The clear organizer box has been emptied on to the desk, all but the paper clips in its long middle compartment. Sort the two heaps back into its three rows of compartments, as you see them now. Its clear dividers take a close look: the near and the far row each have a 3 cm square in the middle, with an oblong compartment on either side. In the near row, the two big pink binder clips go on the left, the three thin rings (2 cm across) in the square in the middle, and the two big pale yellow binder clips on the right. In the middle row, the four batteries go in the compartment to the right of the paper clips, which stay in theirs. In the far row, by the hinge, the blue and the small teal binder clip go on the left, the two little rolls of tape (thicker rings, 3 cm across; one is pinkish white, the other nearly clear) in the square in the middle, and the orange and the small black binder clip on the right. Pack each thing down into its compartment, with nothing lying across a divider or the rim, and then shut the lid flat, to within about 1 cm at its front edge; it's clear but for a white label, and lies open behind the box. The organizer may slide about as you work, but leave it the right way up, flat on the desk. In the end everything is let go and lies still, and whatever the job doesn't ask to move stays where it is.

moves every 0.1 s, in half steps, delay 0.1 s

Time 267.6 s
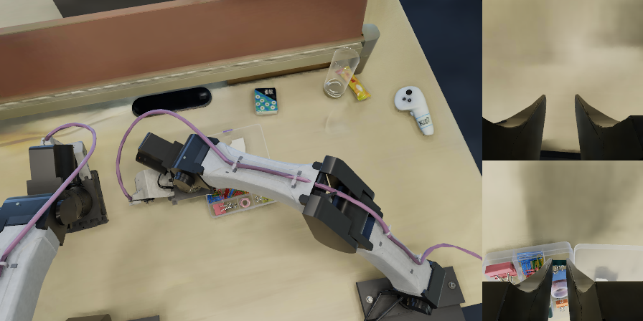C568 R477711320483597517477480595014 L424693298491592538597499526030

hold
R500500500500500500514
R500500500500500500510
R500500500500500500507
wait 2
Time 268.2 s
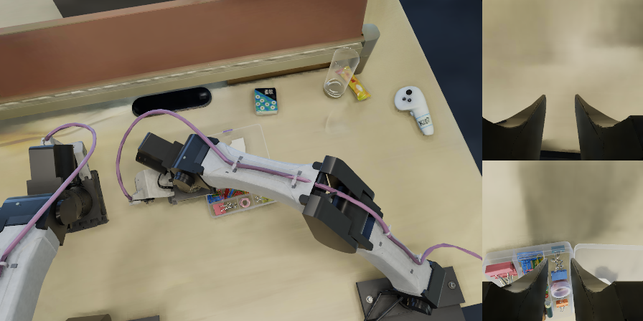C568 R477711320483597517477480595024 L424693298491592538597499526030

hold
R500498500 L508500508504502493540
R500494500 L517500516506502485540
R500490500 L535500535511502472539
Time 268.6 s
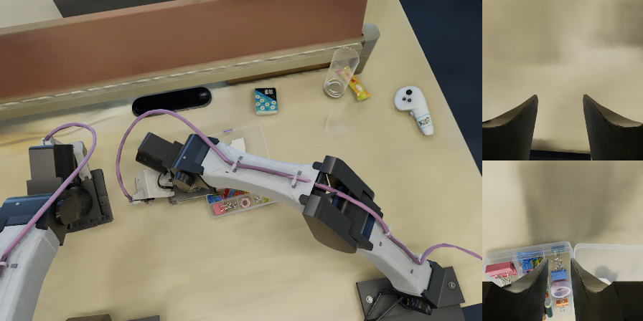C568 R477711320483597517477480595024 L425693299492592539597498526058

R500490500 L530502530508502475518
R500494500 L523502518504502482510
R500496500 L512498509502500490500
R500496500 L504498507503498495500
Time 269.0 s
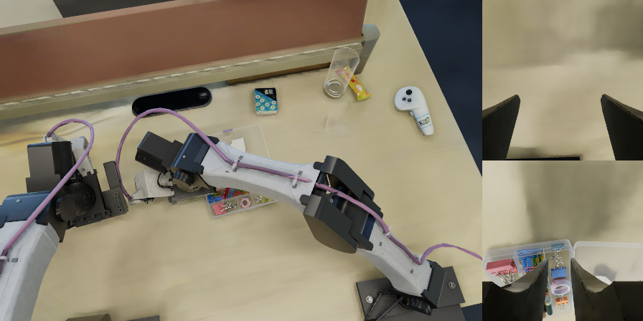C568 R477710320483597517477480595024 L428693302501591542596488524086

R500496502 L503498507
R500496502 L501498506
R500496500
hold
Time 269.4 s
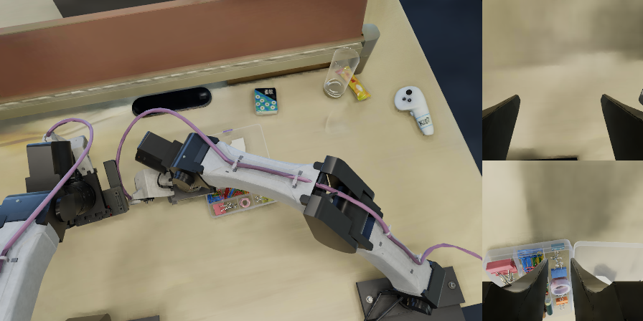C568 R477710320483597517477480595024 L429693303502590543596486524086

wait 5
R504492501
R508486502
R518476504500508502500
R525466506499516504500
R545448511496530507500
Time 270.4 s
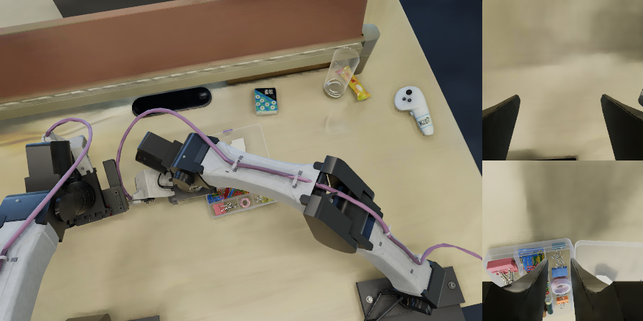C568 R477710319484597516478480595024 L429693303502590543596486525086

R560434516495544511500
R576430526495552513500
R586438528495554513500
R575454522495544511500
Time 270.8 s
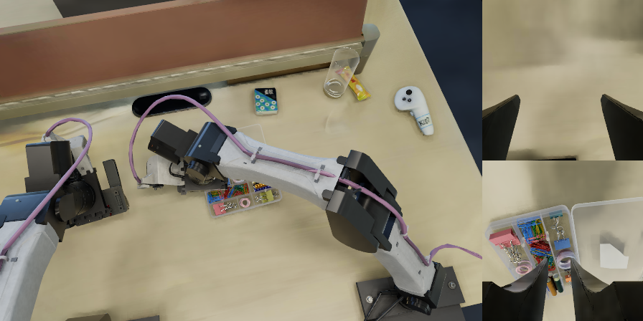C568 R486703321484597517495482598024 L429693303502590543596486525086

R574464517495542511507 L506500508501502494500
R578468518495544513507 L513500513505502489500
R572468517495540513500 L517498514505502487500
R575468522497542514500 L531498524509504480500
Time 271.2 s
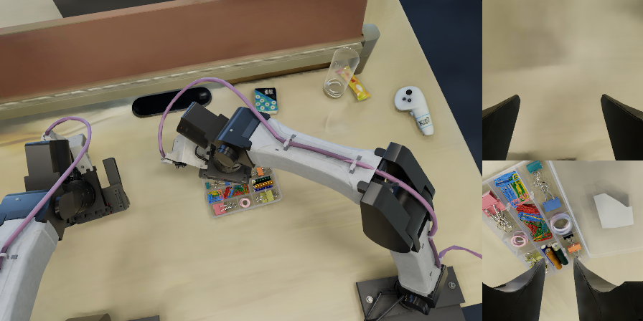C568 R498698323485597518516484598030 L429693304505590544595483525086

R577470520497544514500 L543502535511504470500
R568478516497538512500 L543504529509504471500
R572480517499538512500 L549506526507504469500
R578482516499540514500 L557508530508504467500
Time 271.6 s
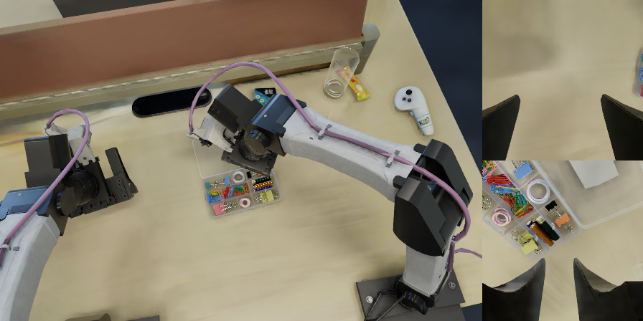C568 R509695326484597520534486593030 L434693311515585551593471521086

R581484515499538512500 L557514528506506466500
R582482517499540512500 L562520523504506466500
R585486516499540512500 L569522522504508466500
R581488515499538512500 L569524514501508467500
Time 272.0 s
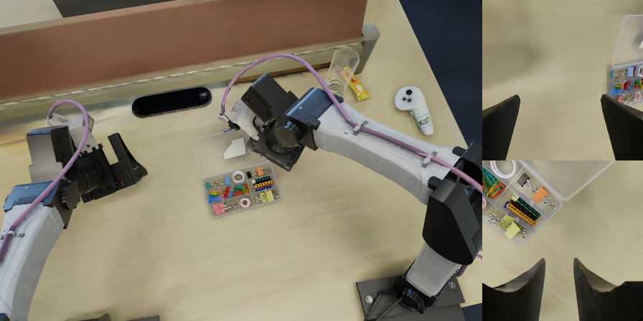C568 R522693329484596523551488585030 L439692321527576560588456517086

R583490515501538513500 L569526514502508466500
R583490513501538513500 L570526516504508466500
R579492512502536511500 L567526512501510467500
R581492513504538511500 L568530510501510467500
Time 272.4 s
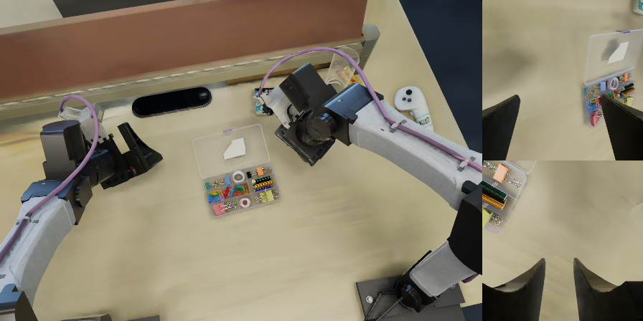C568 R535692332484595526567491574030 L448693329538564566581442510086

R583494513503538513500 L569530514503510468500
R582496511502536511500 L566530507501510469500
R581496513504536511500 L567534505499510471500
R584498511504536511500 L567534512501510469500
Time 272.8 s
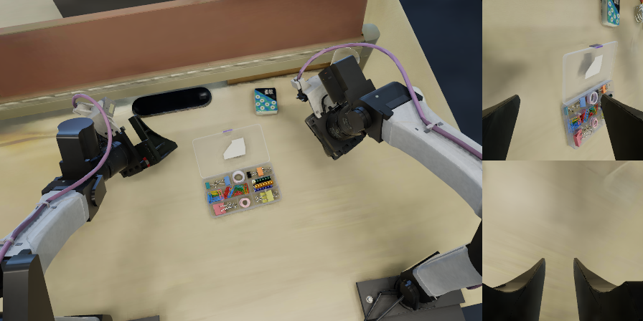C568 R548691335485594531580493560030 L456694337549551571572431500086

R580498509504536511500 L564534509501510471500
R574498507504534511500 L559540502498510473500
R564500507504530509500 L553538500497510477500
R558502505504528509500 L550538497497508479500
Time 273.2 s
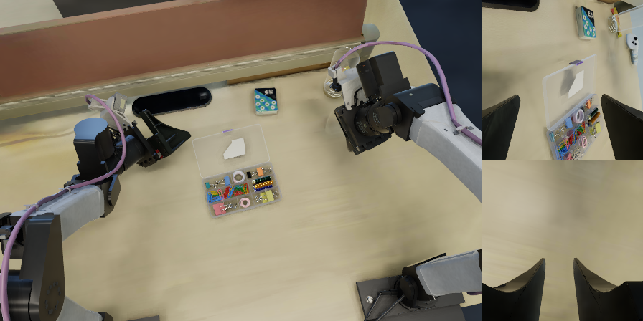C568 R560690337488593535589495544030 L464695344557536574562422490086

R549502503503524507500 L545536494496508483500
R537502500503518507500 L535530490493506486500
R529502499503516507500 L526534484492506490500
R527504498503514507500 L520532484496506491500
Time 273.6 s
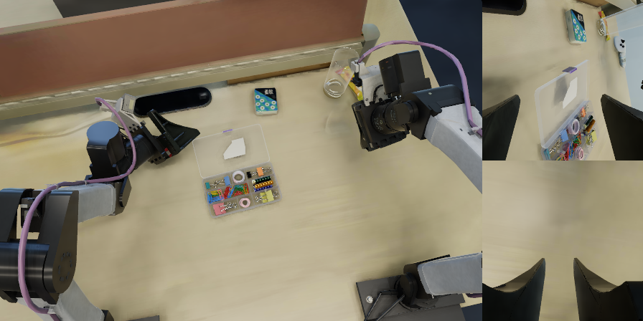C568 R567691339489592537594497535030 L468698347561529574555418487086

R527504498503514505500 L519534482496506493500
R525502498503512505500 L518540477493508494500
R525502498503512505500 L516538475493508494500
R525502500503512505500 L516538475493506494500
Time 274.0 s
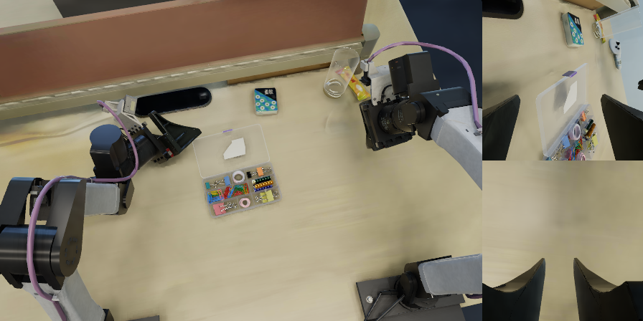C568 R571691339490592538595498531030 L469700348562524574552416483086

R521502499503510505500 L514536475493506496500
R515502495501508502500 L512532474490506498500
R512502495501506502500 L512526476492506498500
R509502496501506502500 L512522476492504498500
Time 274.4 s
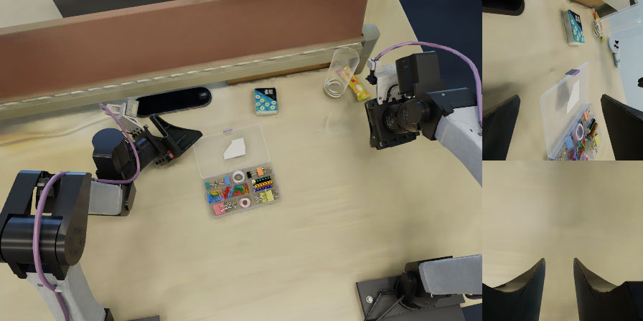C568 R572691340490592539596498528030 L470702348563522574551416482086

R509502496501506502500 L510522476492504500500
R509502496501506502500 L510522476492504500500
R509500496501506502500 L509522478492504500500
R507500496 L510516482494504501500
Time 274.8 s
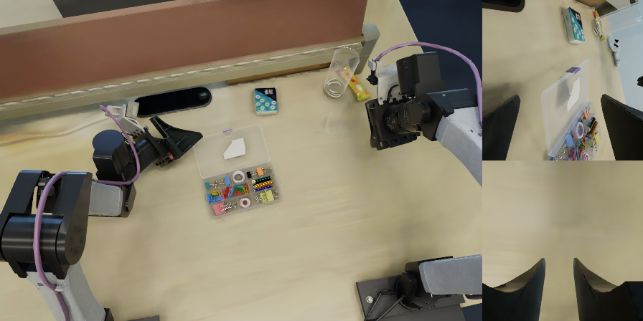C568 R573692339490592539596498528030 L470702347564523574550415483086

L509510488
L506506493
L501504496
hold
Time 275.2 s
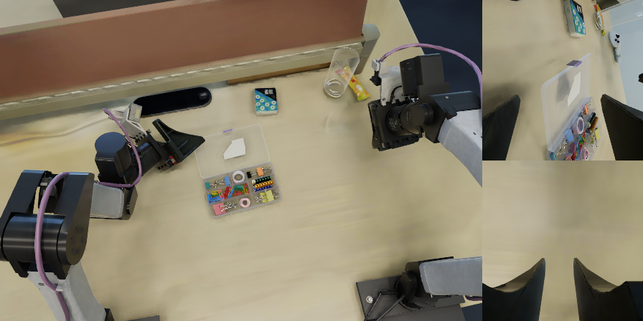C568 R574691339490591539597499526030 L471704345565524572550415484086

hold
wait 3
L510500502
L519500505
L529500507
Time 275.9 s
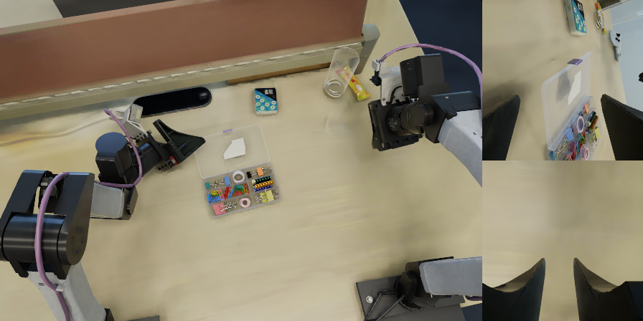C568 R574691339490591539597499526030 L472704345566525571550415484086

L529500515
L526496522502494500500
L524492528502492499500
L517484533504492499500
